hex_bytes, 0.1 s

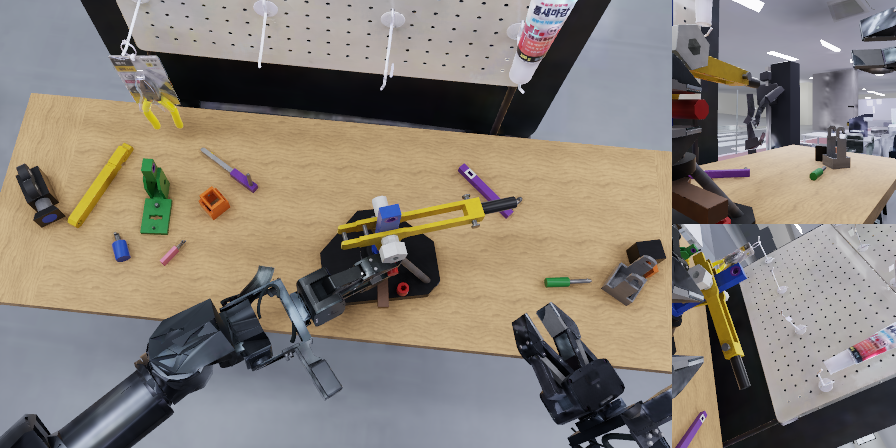R 251 833 192, -46 2 89, 80 44 40, 42. L 65 912 289, 88 1 47, -1 100 0, 26. Camera 1164, 0 93 36, 100 0 0

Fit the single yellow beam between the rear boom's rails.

80080080080080080099A7FD8097F2800800800C20
